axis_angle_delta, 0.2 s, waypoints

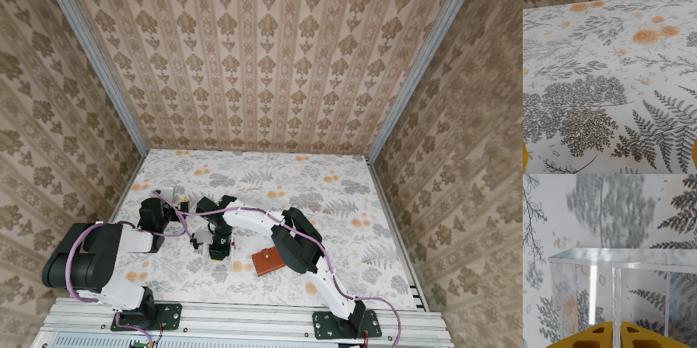R 184 116 33, -33 24 -91, 95 6 -32, 3. L 384 320 72, 91 7 -41, 3 -99 -11, 93. Camera -116 -40 837, 65 1 -76, 3 -100 1

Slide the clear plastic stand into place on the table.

right position: 0.2 -0.4 1.6; rotation: -0.92 0.12 -0.38 1.0; gripper: 0.0
left position: 0.0 0.0 0.0
